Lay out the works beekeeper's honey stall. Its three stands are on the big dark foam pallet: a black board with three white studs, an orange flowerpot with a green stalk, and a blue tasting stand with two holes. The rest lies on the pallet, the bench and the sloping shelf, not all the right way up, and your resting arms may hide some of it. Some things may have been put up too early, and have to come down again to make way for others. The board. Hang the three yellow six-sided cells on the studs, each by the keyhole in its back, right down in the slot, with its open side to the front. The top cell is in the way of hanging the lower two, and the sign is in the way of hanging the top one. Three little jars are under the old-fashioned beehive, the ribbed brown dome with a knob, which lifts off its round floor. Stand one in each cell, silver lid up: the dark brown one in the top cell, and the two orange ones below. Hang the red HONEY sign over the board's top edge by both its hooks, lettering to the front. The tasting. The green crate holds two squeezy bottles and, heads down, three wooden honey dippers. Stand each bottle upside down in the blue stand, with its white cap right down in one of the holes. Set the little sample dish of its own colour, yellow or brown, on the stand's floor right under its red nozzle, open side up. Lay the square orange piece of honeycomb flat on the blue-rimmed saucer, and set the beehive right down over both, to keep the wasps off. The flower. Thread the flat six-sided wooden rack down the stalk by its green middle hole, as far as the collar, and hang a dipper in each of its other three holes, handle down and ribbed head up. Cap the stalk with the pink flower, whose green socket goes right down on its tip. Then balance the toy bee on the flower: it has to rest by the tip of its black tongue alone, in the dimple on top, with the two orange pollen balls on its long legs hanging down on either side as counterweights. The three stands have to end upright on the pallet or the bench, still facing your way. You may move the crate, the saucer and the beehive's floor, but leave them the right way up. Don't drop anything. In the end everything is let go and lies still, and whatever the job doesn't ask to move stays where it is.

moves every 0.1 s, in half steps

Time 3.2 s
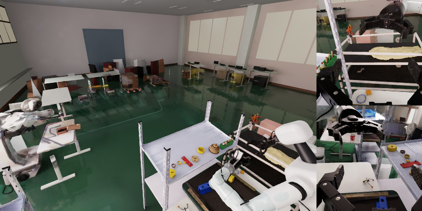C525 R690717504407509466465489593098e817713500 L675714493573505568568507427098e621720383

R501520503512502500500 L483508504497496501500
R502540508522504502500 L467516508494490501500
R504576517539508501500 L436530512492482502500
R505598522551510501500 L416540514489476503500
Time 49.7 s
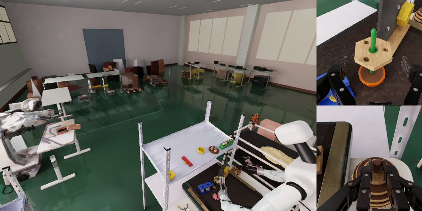C525 R721839576452549573584501554015e792753464 L647817512519542589598499479081e634737384

R497504498500500500514
R497502498500500500514
R498500499500500500512
hold
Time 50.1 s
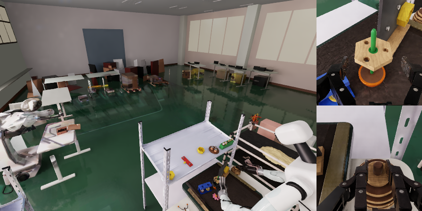C525 R720839576452549573584502555027e791753464 L647817513519542589598499479081e634737384

hold
R501504498
R501504498
R506496490
R513488482
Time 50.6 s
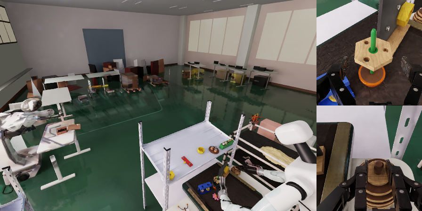C525 R720838574452549573584502555027e793753462 L647817513519542589598499479081e634737384

R523482470
R529476461
R509446475504492505500
R488420493507486507500
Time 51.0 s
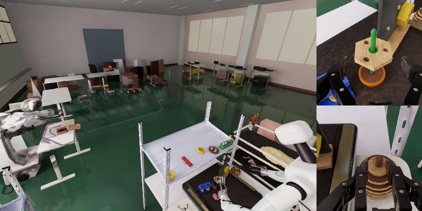C525 R723830569449547572582502557027e802751458 L647817513519542589598499479081e634737384

R469398512512482507500
R460398515512480507500
R460400520512480507500
R459396521511482509500
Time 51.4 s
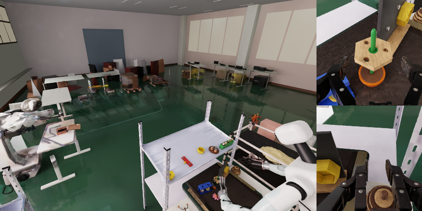C525 R715809572437538568574502567027e812744466 L647817513519542589598499479081e634737384

R457394520511482509500
R457394520514480508500
R457396520515480510500
R457398520513480510500
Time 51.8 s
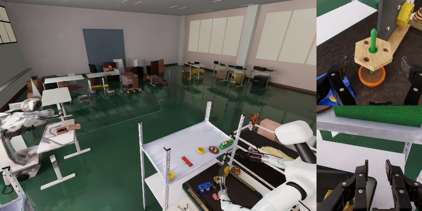C525 R707790576427529562565500576027e817736476 L647817513519542589598499479081e634737384

R456400522513480510500
R454398525517480511500
R453412523517480511500
R452424520514480511500
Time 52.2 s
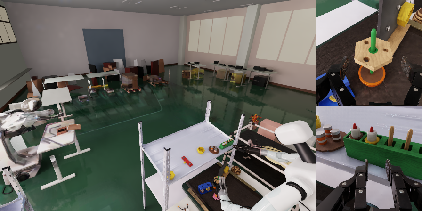C525 R698771580417517554554497584027e816729488 L647817513519542589598499479081e634737384

R463446515512486507500
R471464508510490506500
R484488499505494503500
R494498499
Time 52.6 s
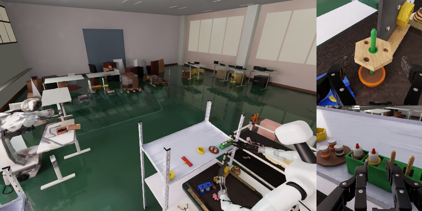C525 R693763583413509549548493587027e810727493 L647817513519542589598499479081e634737384

R498500496
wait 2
L502484504504494490500
L505466508508486484500
L516440512513478471493
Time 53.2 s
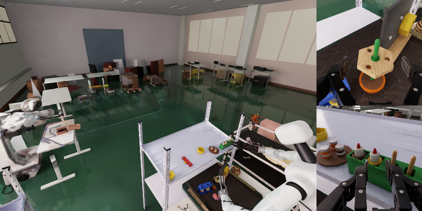C525 R693763583413509548548494588027e810727493 L646811515516537592599493486081e636738381

L523426512515472460493
L527414514519470451481
L533406516522470445485
L534402517526472443480
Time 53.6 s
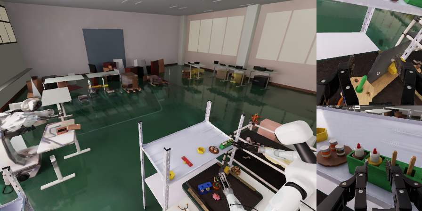C525 R693763583413509548548494588027e810727493 L647792519504519598592461504061e646744373

L536402518529474442487
L532410517526478448492
L529416518525482452500
L520440513519488465500
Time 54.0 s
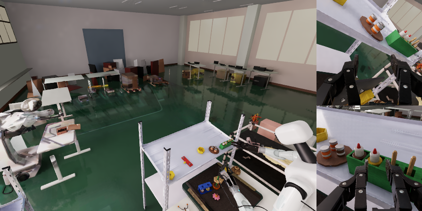C525 R693763583413509548548494588027e810727493 L651774522493502600573432506051e659751371

L515458510515494476500
L507478504507496488500
L502492501
hold
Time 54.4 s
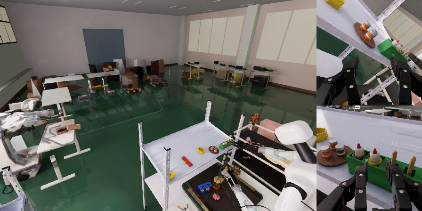C525 R693763583413509548548494588027e810727494 L653771523491498600568427505051e663752371

hold
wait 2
R490502505
R479506511
R467508515
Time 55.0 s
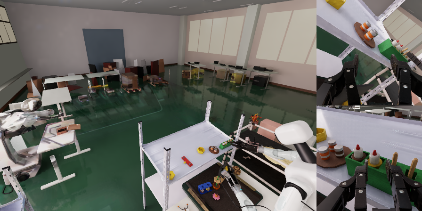C525 R691763584413509548548493588027e808728494 L653771523491498600568427505051e664753371

R462510516
R461508518
R462506519
R473504514
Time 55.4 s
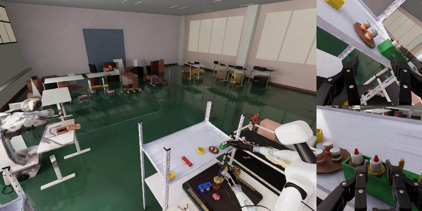C525 R683764588413509548548493588027e800729498 L653770523491498600568427505051e664753371

R483502508
R493504503500502500473
R497502501500502500473
R500502500500500500482
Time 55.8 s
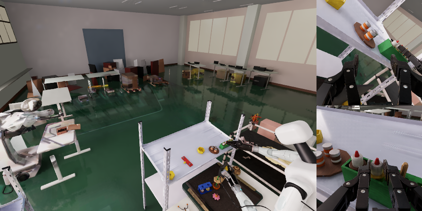C525 R682765588413509549548493587019e798730498 L653770523491498600568427505051e664753371

R502502501500500500482
R501502503500500500482
R500494500
R500488500
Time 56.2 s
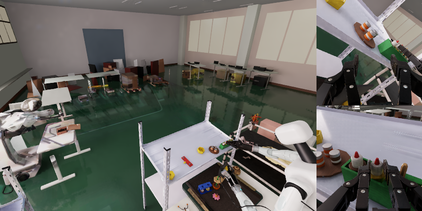C525 R682764588413509548548493587019e799729498 L653770523491498600568427505051e664753371

R503474499
R503464499
R504456498
R506454499
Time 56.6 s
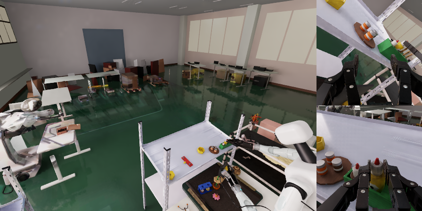C525 R682757588413509548548493588019e803726499 L653770523491498600568427505051e664753371

R506454499
R506456499
R507460497
R508466495
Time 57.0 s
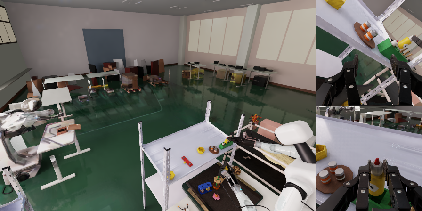C525 R682748587413509548548493588019e809722499 L653770523491498600568427505051e664753371

R517482487486502508490
R529494480471504517490
R533510469452506529490
R530512460439506537490
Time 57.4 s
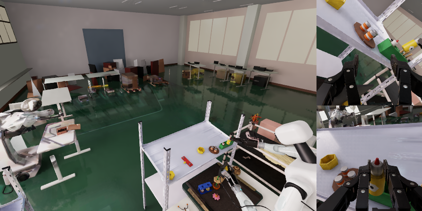C525 R687748581413509549549524584019e814721496 L653770523491498600568427505051e664753371

R511520448431506542490
R495526447431506542490
R475538442429504543490
R465542443429504543490
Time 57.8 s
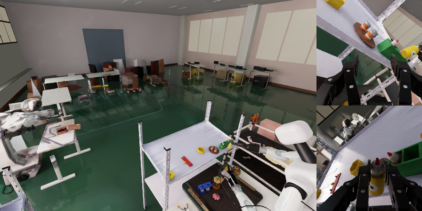C525 R685753570413507548537574556019e816726490 L653770523491498600568427505051e664753371

R449546438429504543490
R441550435429504543490
R435554434429502543490
R434556436429502543490
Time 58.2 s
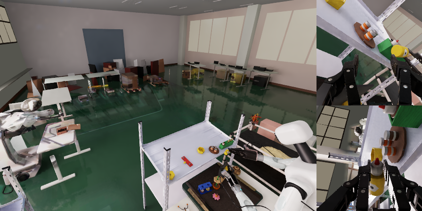C525 R675762559412505547514598515019e809735486 L653770523491498600568427505051e664753371

R434556436428502540490
R434554436428502540490
R446548443434502539490
R455542448438502535490
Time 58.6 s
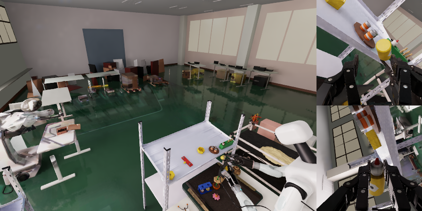C525 R662774546411504546482589459019e798744481 L653770523491498600568427505051e664753371

R471528463456500525490
R481516474472500518490
R493504493488502509490
R497498498
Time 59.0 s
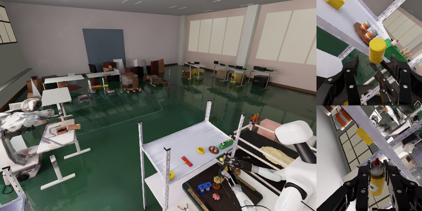C525 R659777542411503546474578444019e793746479 L653770523491498600568427505051e664753371

R501496503
R502500504
R502498504
R502500504
R501498503
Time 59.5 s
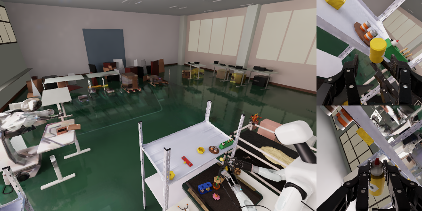C525 R659777542411503546473578444019e793746479 L653770523491498600568427505051e664753372

hold
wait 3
L500496512
L501492522
L501484536
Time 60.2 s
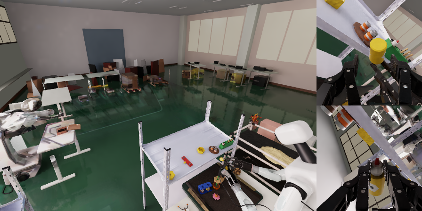C525 R659777542411503546473578444019e793746479 L653770524491498600568426505051e664753373

L501482543501500503500
L498484546
L496490545
L496496533
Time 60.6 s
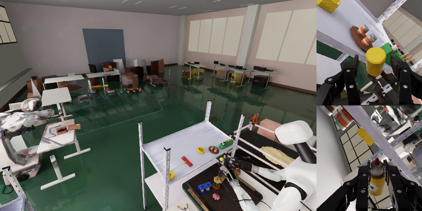C525 R659777542411503546473578444019e793746479 L652768533491498600568427505051e664754379

L501498522
L501500510500500500460
L501504506498500499460
L501504503499500502460
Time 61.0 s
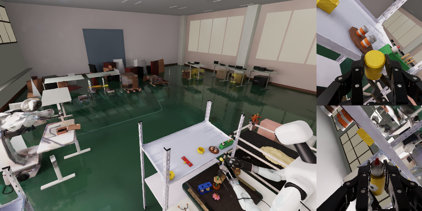C525 R659777542411503546473578444019e793746479 L652768535491498600568427505031e664755381

L502502501499500502470
L500502500500500500470
L500502500500500500470
R500500500500498500515
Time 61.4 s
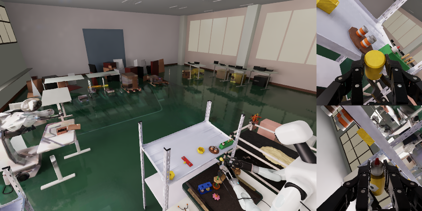C525 R659777542411503546473578444019e793746479 L652767535491498600568427505031e664755381

R500500500500500500515
R500500500503500499513
R502504501
R502504501
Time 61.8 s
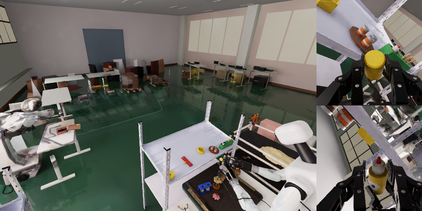C525 R659777542411502546473579444033e793746479 L652768535491498600568427505031e664755381

hold
hold
R510502495
R522502488
R543502480
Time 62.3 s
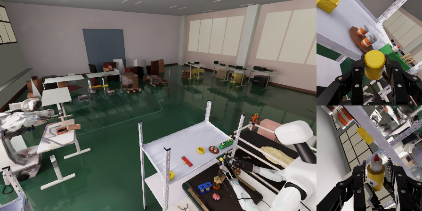C525 R662777540411503546474579444033e797746478 L652768535491498600568427505031e664755381

R556496478
R551488506525496478500
R535480534551492456500
R527478566562488449500 L488520493491504511490
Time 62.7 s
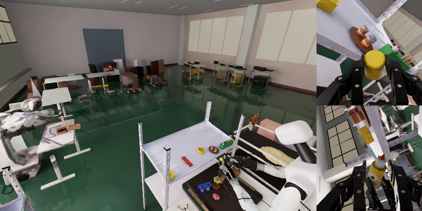C525 R670775542410510543493593464033e807740481 L653768535491499600569428505031e662754381

R518492573563484447500 L476540482485506521490
R519492583566482447500 L451566469475510536490
R516488576566478447500 L440582460470516545490
R515486559552480457505 L425592454467520550490
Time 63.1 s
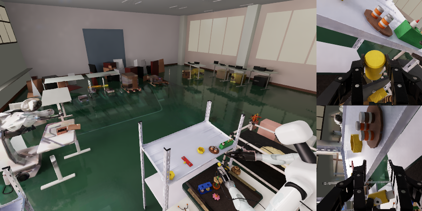C525 R672773555411523539527596505033e810727494 L648780531498512599582444508031e651749378

R514482542538484469505 L415592452466522554490
R511486528533484473505 L411590454469526554490
R509484531533484473500 L410584456470528552490
R509480527532484475500 L410572463475528548490
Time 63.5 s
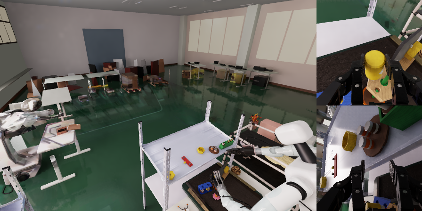C525 R674770562412533535545582535039e809712505 L636804519510539592598480497031e631733383

R513478525534484476500 L415558471480528544490
R511478521534482476500 L435538483487520532490
R509478520532480475500 L453522492492514521490
R509478520531480477500 L481508500496506510490
